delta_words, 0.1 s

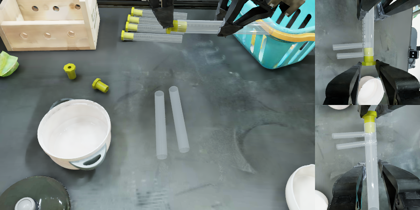R 102 238 343, -49 87 0, -2 -1 100, 19. L 17 233 344, 42 81 -41, 8 -48 -87, 21. Camera 426, 2 78 62, 100 -2 0

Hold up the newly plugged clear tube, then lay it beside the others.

R left 1 up 1 away 1 tipaway 0 close 19 L right 1 down 5 tipright 5 close 21
